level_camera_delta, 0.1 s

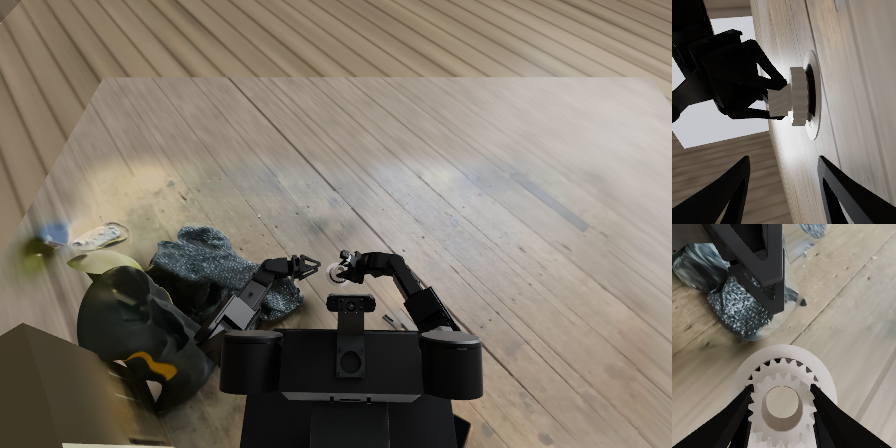R -6 1230 570, -78 61 14, 20 2 98, 41. L -94 1215 579, 96 24 16, -25 97 6, 50. Camera 1442, -1 85 53, 100 2 0

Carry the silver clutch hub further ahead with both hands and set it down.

R509477516503507504459 L513509497499502501494
